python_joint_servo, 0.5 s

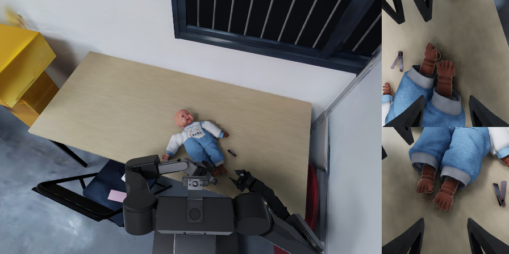R joints 23 47 9 -115 -26 24 17, 272 -215 73, 59 62 -52, 77 -63 11, 50. L joints 44 -18 -77 110 16 -43 -59, 279 -81 96, 22 -52 -83, -69 52 -51, 51. Camera -131 -4 1321, 50 3 -87, 2 -100 -2
right.servo_j([0.399, 0.824, 0.163, -2.005, -0.449, 0.418, 0.295])
right.gripper.move(0.050)
left.servo_j([0.767, -0.310, -1.342, 1.923, 0.273, -0.744, -1.035])
left.gripper.move(0.051)

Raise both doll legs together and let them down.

right.servo_j([0.388, 0.818, 0.172, -2.003, -0.454, 0.424, 0.295])
left.servo_j([0.761, -0.295, -1.346, 1.896, 0.267, -0.742, -1.036])
left.gripper.move(0.050)
